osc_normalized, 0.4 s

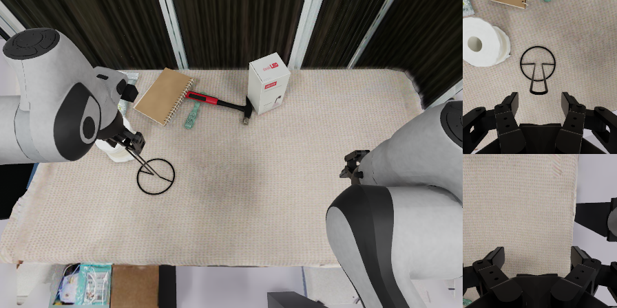R 334 -257 323, 2 -1 -100, -100 2 -2, 85. L 484 235 285, -1 0 -100, -35 -94 0, 56. Camera 212 -20 885, 37 0 -93, -3 -100 -1

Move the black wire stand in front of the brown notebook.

[0.000, 0.000, 0.000, 0.000, 0.000, 0.000, -1.00, 0.000, 0.000, -0.113, -0.010, 0.003, -0.003, -0.09]
